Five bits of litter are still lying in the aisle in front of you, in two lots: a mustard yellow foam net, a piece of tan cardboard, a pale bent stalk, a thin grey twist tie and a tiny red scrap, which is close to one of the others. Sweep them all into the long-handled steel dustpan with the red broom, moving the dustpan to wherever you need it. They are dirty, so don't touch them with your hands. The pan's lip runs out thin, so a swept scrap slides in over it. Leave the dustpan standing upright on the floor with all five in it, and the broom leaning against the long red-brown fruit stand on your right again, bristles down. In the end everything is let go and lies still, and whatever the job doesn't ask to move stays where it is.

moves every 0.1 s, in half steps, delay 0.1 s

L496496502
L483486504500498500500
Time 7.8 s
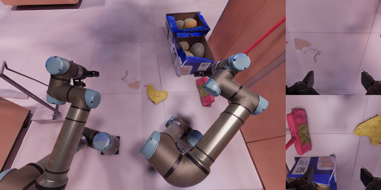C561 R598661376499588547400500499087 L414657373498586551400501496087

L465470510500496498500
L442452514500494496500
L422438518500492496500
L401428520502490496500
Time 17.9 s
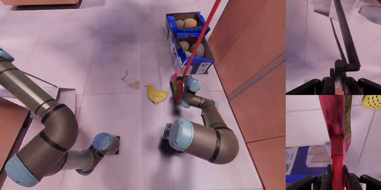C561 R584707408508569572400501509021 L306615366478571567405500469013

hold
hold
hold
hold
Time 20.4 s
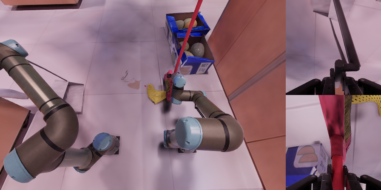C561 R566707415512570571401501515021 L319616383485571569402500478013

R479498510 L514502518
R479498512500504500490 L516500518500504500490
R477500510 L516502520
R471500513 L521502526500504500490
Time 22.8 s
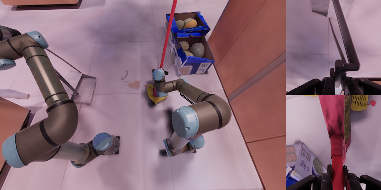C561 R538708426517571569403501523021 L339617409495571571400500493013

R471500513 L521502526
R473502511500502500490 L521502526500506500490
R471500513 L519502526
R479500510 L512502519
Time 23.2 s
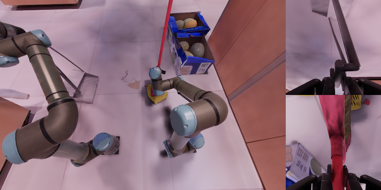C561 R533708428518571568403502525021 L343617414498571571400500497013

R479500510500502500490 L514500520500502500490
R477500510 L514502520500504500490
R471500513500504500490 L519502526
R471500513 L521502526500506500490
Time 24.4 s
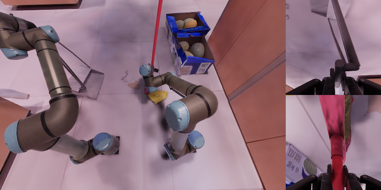C561 R520708434521571567404501529021 L352618427503571571400500504013

R471502513498502500490 L519500526
R471500513 L519500526500506500490
R471500513498504500490 L521502526
R471500511 L519504526500504500490
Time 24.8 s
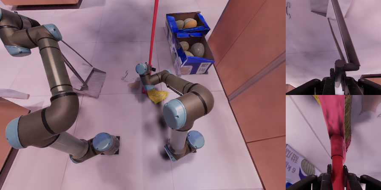C561 R514709436522572566405502530021 L356618431505570571400500507013

R471500511 L519504526500504500490
R479500510 L512502519
R479502510500502500490 L514500520500504502490
R479502510 L516502522498504502490
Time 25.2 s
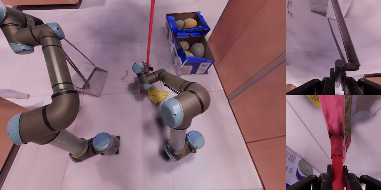C561 R510709438523572565405502531021 L359618436507570571400500509013

R473504511500504500490 L521502526498506500490
R473504511 L519502526
R479502508 L514502518
R487510505 L514502518500502500490
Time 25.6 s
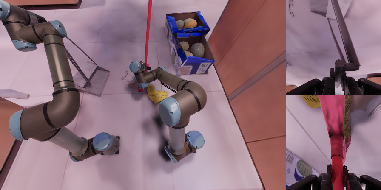C561 R506709440524572565406502533021 L363618440509571570401501512013

R494520503 L514502520500504502490
R494526503 L519502526
R494528501 L519502526500506500490
R494526501 L519504526
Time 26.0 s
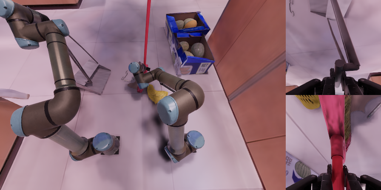C561 R504712440524572565406502533021 L365619444510571570401500514013

R494522501 L516502522
R500520500 L516502520500504500490
R508522499 L516502522
R512526497 L519502526500506500490
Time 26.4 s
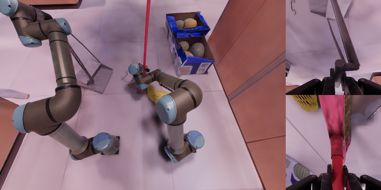C561 R504716440524572565406502533021 L368619448512571570401501517013

R514524499 L518502524
R516518498 L516502522500504502490
R522512498 L520502524500504502490
R524510496 L519502526500504500490
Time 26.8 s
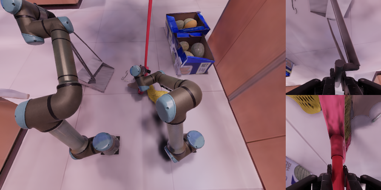C561 R506720440524572565406502533021 L372619452514571570402500519013

R526502497 L519502526500504500490
R529500495 L520504524500504500490
R531496495 L519502526500506500490
R531496495 L519502526
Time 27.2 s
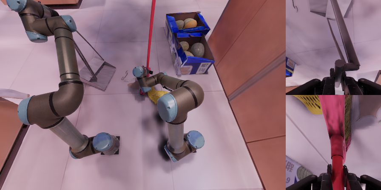C561 R511722439524573564406502533021 L376619457515570569402500522013

R531496495 L519502526498506500490
R531496495 L521504526
R531496495 L517502526500504500490
R531496495 L521504526500504500490
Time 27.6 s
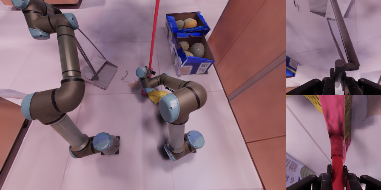C561 R517722438524573564406502533021 L379619462518571568403500525013

R522496496 L514502520
R520496498 L516502520500504500490
R520498498 L514502520500504500490
R528498497 L519502526
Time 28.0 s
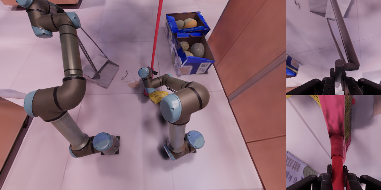C561 R521721437524573564406502533021 L382620466519570568404500527013

R529498495 L519502526500506500490
R529496495 L519504526
R529498495 L519502526498506500490
R520498498 L516502520
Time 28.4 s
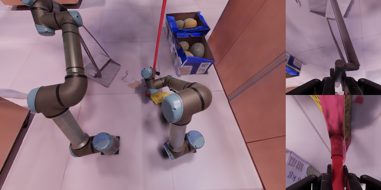C561 R526722436524573564406502533021 L386620470522570568405500530013

R508504501 L514502520
R496508502 L516504520500504500490
R492512501 L518502524
R482512502 L520506522500506500490
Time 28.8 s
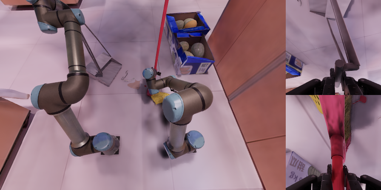C561 R528722436524572565406502533021 L389620474523571567405500532013

R474512503 L524506521
R469510505 L524508519
R469510505 L527508509500502500490
R469508505 L526512499
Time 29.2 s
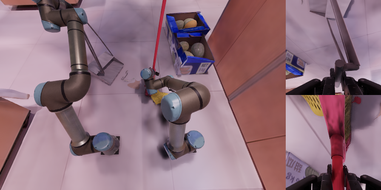C561 R524723437524572565406502533021 L393621478524571567406501534013

R465506504 L529514491
R467504505 L528508487
R465504504 L528510487
R467504505 L528512487
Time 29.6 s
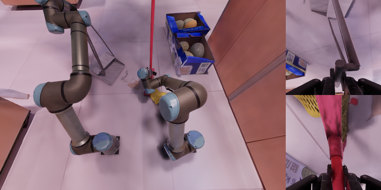C561 R518724438524572565406502533021 L398623477525570567406500535013

R469506505 L528512487
R467506505 L525510489
R467506505 L523510488
R465504506 L521508488
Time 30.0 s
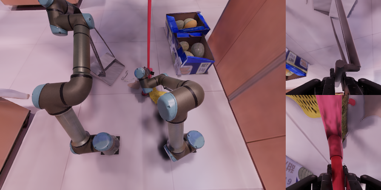C561 R513724439524572565406502533021 L403625475525570567406500535013

R465506504 L521506488
R463506504 L521506488
R465506504 L523504488
R465506504 L523504488
